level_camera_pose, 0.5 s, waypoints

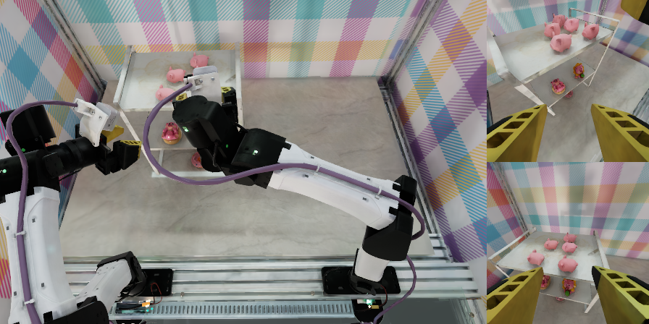R -88 448 417, -22 21 95, 97 0 23, 67. L -263 522 363, 53 51 67, 79 -1 -62, 58. Camera 854, -1 87 50, 100 1 0
R478612354478521595597500523067 L434631341553551567579499438058

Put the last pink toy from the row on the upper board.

R478613355478522595597498523067 L434631341553551567579499438059
